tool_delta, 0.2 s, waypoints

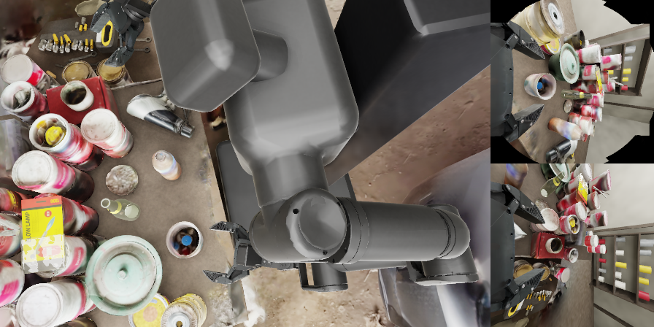R -395 744 515, -75 57 -33, -43 -3 90, 108. L -116 905 6, -91 39 12, 13 0 99, 108. Camera 1175, 0 96 26, 100 0 0

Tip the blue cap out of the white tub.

L477506505500500500500
